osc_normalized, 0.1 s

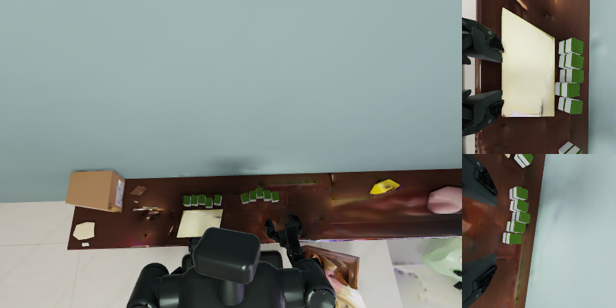R 267 -230 137, 80 12 -59, 15 -99 1, 82. L 192 138 9, 65 -1 -76, -2 -100 0, 51. Camera 72 -7 1395, 38 -1 -93, -5 -100 -1

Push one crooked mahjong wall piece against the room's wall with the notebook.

[0.000, 0.000, 0.000, 0.000, 0.000, 0.000, -1.00, 0.029, -0.001, -0.001, 0.000, 0.000, 0.000, -0.24]
